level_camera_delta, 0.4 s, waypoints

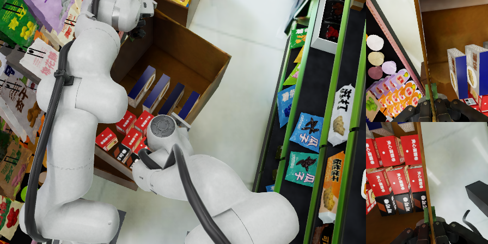R 24 1283 293, 0 100 -1, 83 0 -56, 5. L -101 1288 774, 0 100 -1, 83 -1 -56, 5. Camera 1818, 8 95 31, 100 -8 0

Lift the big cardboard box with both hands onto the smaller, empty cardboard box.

R486510503499501500495 L493510506501501500495
